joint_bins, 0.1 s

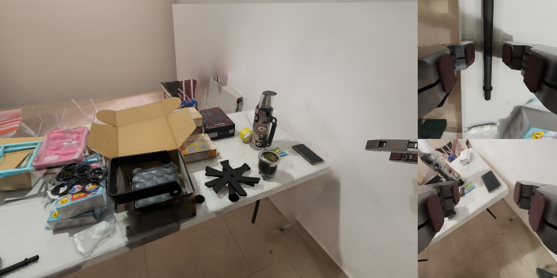R joints 125 -20 82 104 76 -64 -149, 627 -635 945, 80 22 -56, -4 -91 -41, 101. L joints 9 8 -18 -101 90 -99 41, 315 614 709, 0 0 -100, 88 48 0, 56. Torso joints 121. Base. Camera 55 -1 1364, 83 -1 -55, 0 -100 2

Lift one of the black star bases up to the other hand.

128 128 128 128 128 128 128 255 127 128 127 128 128 127 128 238 128 128 128 128
